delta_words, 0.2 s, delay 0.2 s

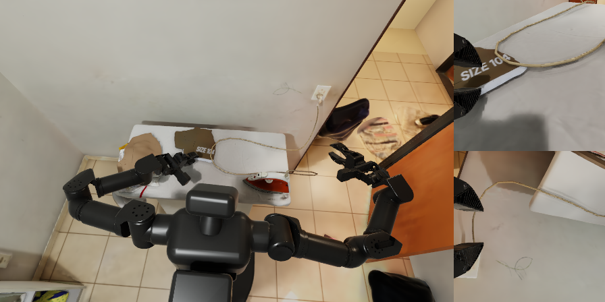R 542 1001 593, -35 48 80, -11 -87 48, 41. L -151 1160 622, 52 68 52, -57 73 -38, 28. Camera 1221, 2 87 50, 100 -2 0

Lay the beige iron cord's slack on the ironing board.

R right 0 open 1 L left 29 up 81 near 25 tipaway 1 open 1
